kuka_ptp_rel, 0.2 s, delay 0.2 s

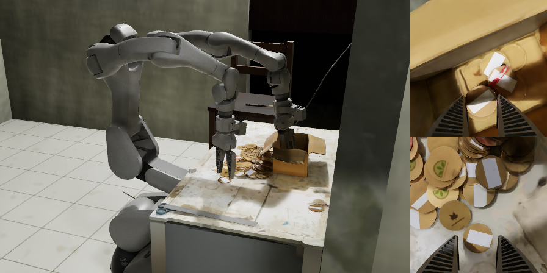R joints 26 -18 -127 -90 118 -61 -5, 465 -71 33, 1 1 -100, 84 -55 0, 63. L joints -15 16 132 -39 -123 62 -4, 671 213 40, 20 -5 -98, -28 -96 0, 51. Camera 959 -1667 796, -32 88 -34, 94 34 0

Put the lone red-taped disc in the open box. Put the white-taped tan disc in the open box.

R: PTP_REL {A1 0.98, A2 1.21, A3 -2.45, A4 -0.14, A5 0.57, A6 2.05, A7 1.05}
R: GRIP(63.4)
L: GRIP(47.8)
